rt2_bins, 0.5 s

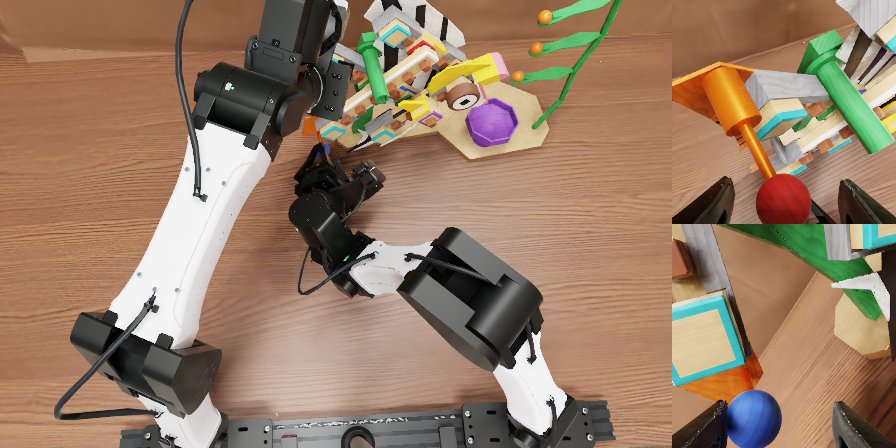R 453 41 106, 98 -3 -20, -19 -53 -83, 51. L 458 43 330, 64 -25 -72, -37 -93 0, 52. Camera 44 46 888, 34 -2 -94, -6 -100 0

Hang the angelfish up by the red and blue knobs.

0 128 128 128 128 128 127 120 128 128 127 128 128 128 118
